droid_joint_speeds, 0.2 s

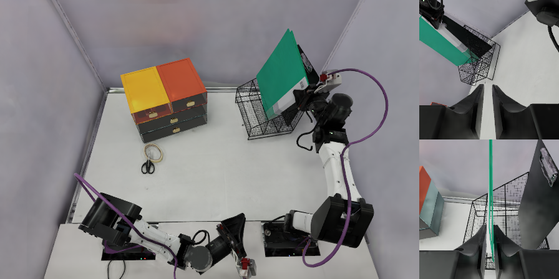R joints -13 73 62 9 -26 6, 423 -323 350, 97 23 -4, 22 -97 -13, 9. L joints -111 95 38 59 -53 59, 10 -101 208, 53 -85 2, -44 -30 -85, 10. Camera -162 9 970, 53 -1 -85, -2 -100 0

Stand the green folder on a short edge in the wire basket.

[0.22, 0.17, 0.72, -0.77, 0.34, -0.20, 1.00, 0.00, 0.00, 0.00, 0.00, 0.00, 0.00, 0.89]
